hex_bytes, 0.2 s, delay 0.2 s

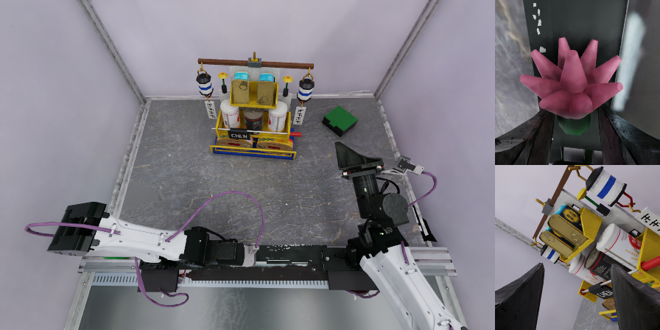R 246 557 361, -11 -30 95, 46 83 32, 50. L -125 835 123, 25 96 12, 0 13 -99, 32. Camera 857, -3 87 49, 100 3 0

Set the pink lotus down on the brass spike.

8008008008008008006338127F480A7EF80B7DCFFF
